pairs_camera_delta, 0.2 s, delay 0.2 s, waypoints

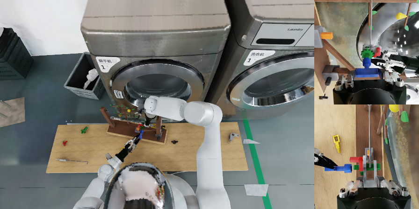R -71 137 1259, -17 45 87, 20 -85 48, 30. L -119 216 1227, 65 -66 38, -5 -53 -85, 52. Camera 1491, -2 -47 -88

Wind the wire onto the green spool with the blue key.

R: position x=-1 y=-1 z=+0 rotation rx=-0.1 ry=-0.7 rz=+0.3 grip=-30 | L: position x=-1 y=-5 z=+1 rotation rx=+0.5 ry=-0.5 rz=+0.1 grip=-41
